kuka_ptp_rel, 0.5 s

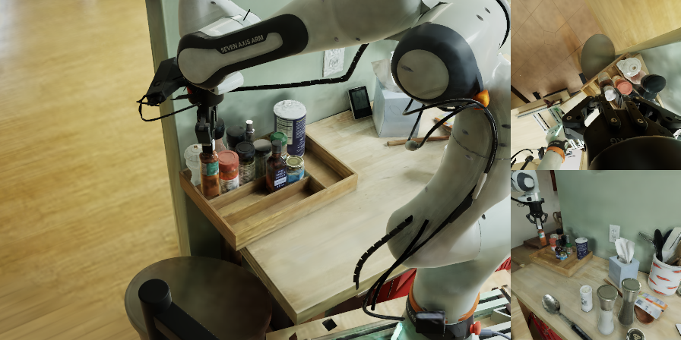R joints -2 -2 41 -119 3 118 147, 420 347 220, -3 2 -100, 93 -36 -4, 28. Camera -539 495 984, 73 -19 -66, -26 -97 -1

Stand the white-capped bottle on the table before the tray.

PTP_REL {A1 3.44, A2 -14.59, A3 -3.12, A4 -12.47, A5 9.40, A6 -0.70, A7 -6.17}
GRIP(0.0)
